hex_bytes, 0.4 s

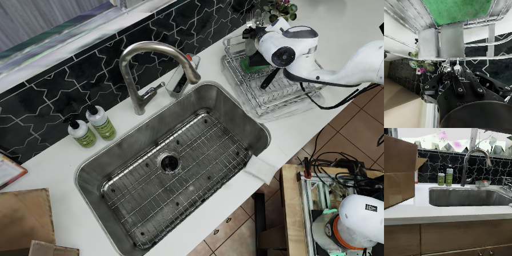R 269 736 853, -7 46 89, -100 3 -9, 26. Camera 1151, 1 89 46, 100 -1 0

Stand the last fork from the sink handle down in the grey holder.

7017F6507800800800B4B
